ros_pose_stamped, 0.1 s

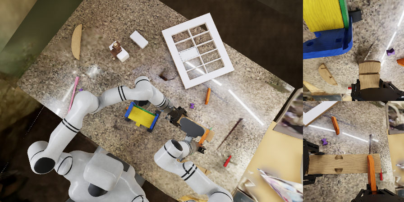R 319 -291 207, 22 -43 -88, -6 -90 43, 10. L 386 -179 141, -5 -65 -76, 100 -8 0, 50. Camera 292 -54 1163, 10 5 -99, 48 -88 1
right_pose: {position: {x: 0.3188, y: -0.2911, z: 0.2066}, orientation: {x: 0.969, y: -0.003, z: 0.113, w: 0.222}}
right_gripper: {position: 0.0100}
left_pose: {position: {x: 0.3863, y: -0.1787, z: 0.1412}, orientation: {x: 0.689, y: 0.634, z: -0.258, w: 0.237}}
left_gripper: {position: 0.0500}

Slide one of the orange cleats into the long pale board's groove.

right_pose: {position: {x: 0.3246, y: -0.2911, z: 0.2057}, orientation: {x: 0.969, y: -0.004, z: 0.113, w: 0.222}}
right_gripper: {position: 0.0072}
left_pose: {position: {x: 0.3863, y: -0.1787, z: 0.1411}, orientation: {x: 0.690, y: 0.634, z: -0.258, w: 0.237}}
left_gripper: {position: 0.0080}
